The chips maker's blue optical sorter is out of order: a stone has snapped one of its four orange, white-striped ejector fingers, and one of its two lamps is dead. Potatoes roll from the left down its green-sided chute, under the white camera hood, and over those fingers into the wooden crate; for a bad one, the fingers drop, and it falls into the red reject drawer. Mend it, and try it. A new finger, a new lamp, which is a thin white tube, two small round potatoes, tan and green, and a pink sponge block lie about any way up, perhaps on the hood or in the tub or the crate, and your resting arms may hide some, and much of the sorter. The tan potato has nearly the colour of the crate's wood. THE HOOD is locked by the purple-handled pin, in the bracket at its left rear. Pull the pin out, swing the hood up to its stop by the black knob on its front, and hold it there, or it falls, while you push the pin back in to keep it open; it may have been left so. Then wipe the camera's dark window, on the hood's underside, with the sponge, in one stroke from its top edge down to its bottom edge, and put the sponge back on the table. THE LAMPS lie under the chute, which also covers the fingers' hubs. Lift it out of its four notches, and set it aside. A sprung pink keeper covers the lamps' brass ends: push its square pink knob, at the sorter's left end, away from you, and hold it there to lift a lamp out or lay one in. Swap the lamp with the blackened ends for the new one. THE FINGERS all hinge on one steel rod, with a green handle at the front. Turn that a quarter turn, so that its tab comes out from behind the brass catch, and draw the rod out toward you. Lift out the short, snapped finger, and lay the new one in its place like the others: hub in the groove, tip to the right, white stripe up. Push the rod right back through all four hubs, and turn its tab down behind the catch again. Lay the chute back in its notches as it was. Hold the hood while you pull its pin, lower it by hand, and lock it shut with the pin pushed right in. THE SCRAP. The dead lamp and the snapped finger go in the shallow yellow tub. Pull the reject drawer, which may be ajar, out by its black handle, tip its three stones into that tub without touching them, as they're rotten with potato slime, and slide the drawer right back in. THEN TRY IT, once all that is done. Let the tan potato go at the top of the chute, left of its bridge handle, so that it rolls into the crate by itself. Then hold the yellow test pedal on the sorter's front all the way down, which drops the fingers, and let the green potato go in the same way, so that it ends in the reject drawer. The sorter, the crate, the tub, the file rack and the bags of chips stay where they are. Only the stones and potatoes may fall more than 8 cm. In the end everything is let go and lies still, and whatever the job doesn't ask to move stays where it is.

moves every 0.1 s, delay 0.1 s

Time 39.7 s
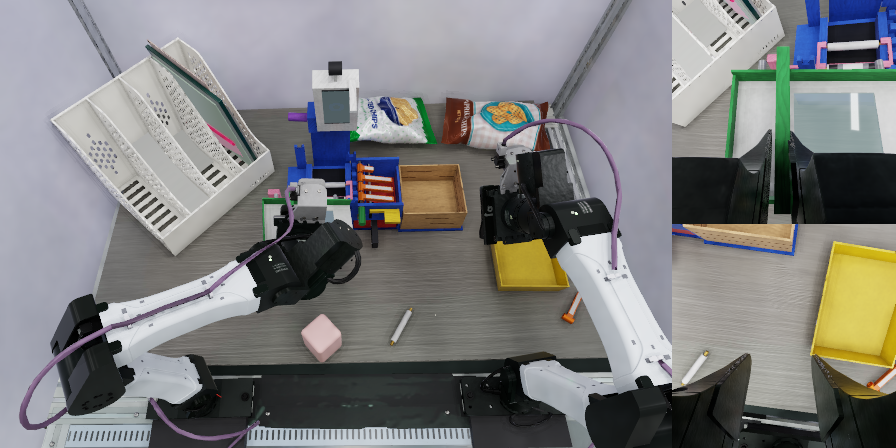C561 R573688355491582556599501513048 L476684355479537590597522513010

L431541480509471494491
L430541481510472494491
L429538482511472494491
L443541500509475493491
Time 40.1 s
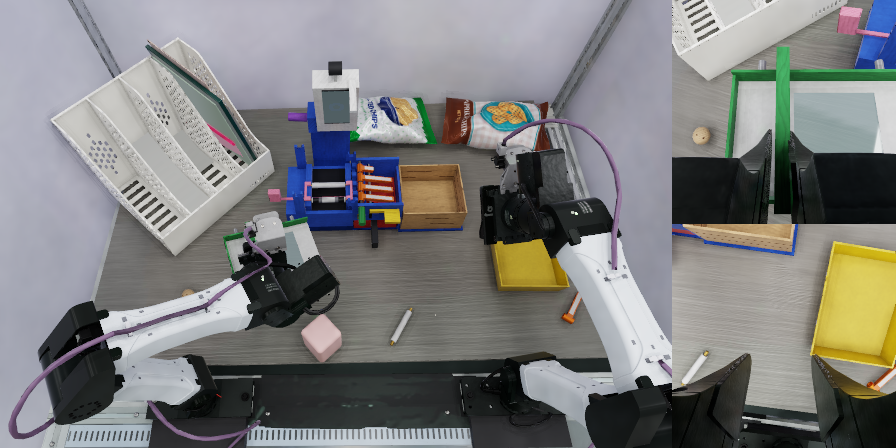C561 R573688355491582556599501513048 L455701346457537582590515541010

L455547520507477492491
L460539541508480493491
L465530555509485494491
L476528550509492496491
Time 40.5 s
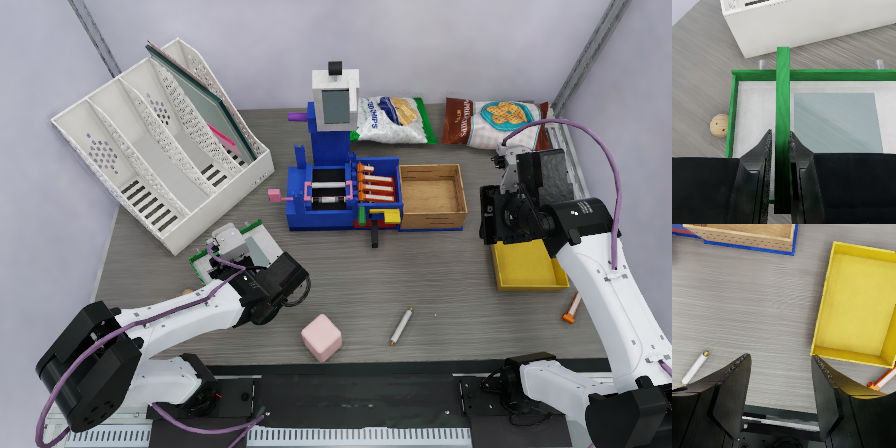C561 R573688355491582556599501513048 L436716351437537569576510564010

L485529542509498498491
L497530528507502499491
L504527519506504498491
L507512515507503497491
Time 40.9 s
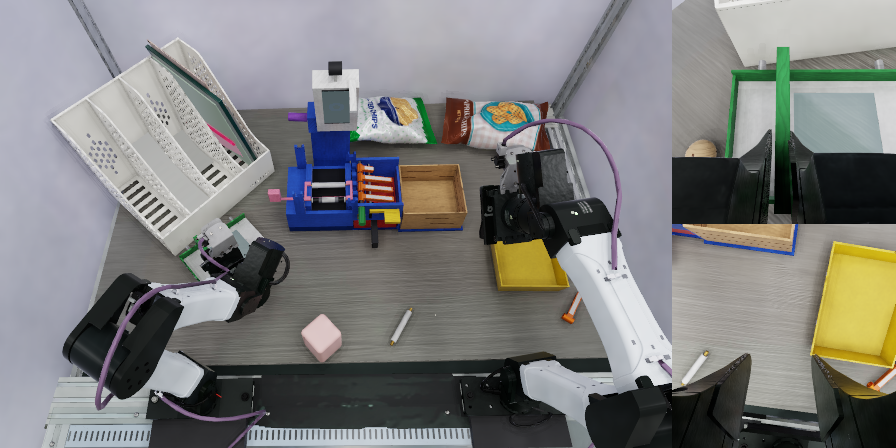C561 R573688355491582556599501513048 L430726358434535567573509567010

L507502513507502497491
L508494511506501497491
L510490510507502496491
L508493508505501496491
